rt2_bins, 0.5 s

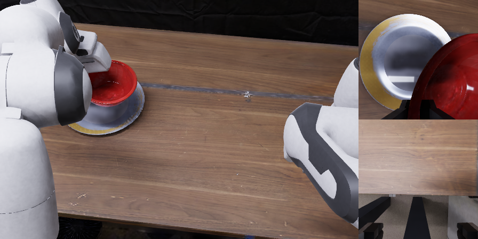R 324 -254 293, -4 -1 -100, 1 -100 1, 78. L 638 355 152, 1 -24 -97, 1 -97 24, 3. Camera -184 -5 1067, 61 7 -79, 11 -99 0

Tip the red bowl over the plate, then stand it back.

0 128 128 128 128 128 128 0 144 147 146 214 128 127 255
